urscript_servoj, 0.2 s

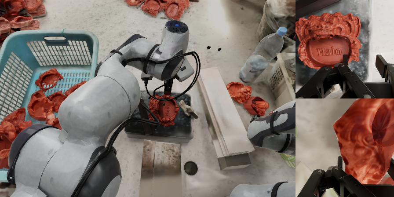R joints -30 7 -14 -165 -12 185 11, 297 -571 27, 15 -17 -97, 69 72 -2, 71. L joints -34 35 -11 -84 7 118 66, 529 -172 172, -1 0 -100, 93 -38 -1, 50. Camera 84 26 954, 47 -11 -88, -24 -97 0
servoj([-0.5297, 0.1237, -0.2435, -2.8820, -0.2151, 3.2328, 0.1951]) # right
rq_move(49) # right
servoj([-0.5915, 0.6080, -0.1849, -1.4617, 0.1143, 2.0612, 1.1453]) # left
rq_move(111) # left

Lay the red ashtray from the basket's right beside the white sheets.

servoj([-0.5388, 0.1451, -0.2296, -2.8815, -0.2202, 3.2646, 0.2138]) # right
rq_move(166) # right
servoj([-0.5942, 0.6080, -0.1827, -1.4617, 0.1148, 2.0613, 1.1443]) # left
rq_move(112) # left
